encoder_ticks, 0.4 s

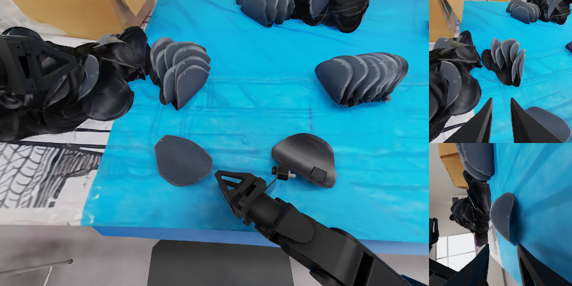R joints 10 25 45 -130 -101 -31 -5, 355 9 55, 65 70 -28, -18 -21 -96, 35. L joints 11 -46 6 133 61 17 -73, 493 276 245, 77 -36 -52, -34 -93 14, 22. Torso joints 100. Base. Camera 217 25 451, 50 0 -86, 0 -100 0
2159,2332,2560,568,897,1696,1990,35,2172,1524,2119,3560,2744,2239,1223,22,100,0,0,2048

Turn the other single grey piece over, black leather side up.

2159,2320,2564,586,901,1703,1985,36,2172,1524,2119,3560,2744,2239,1223,22,100,0,0,2048
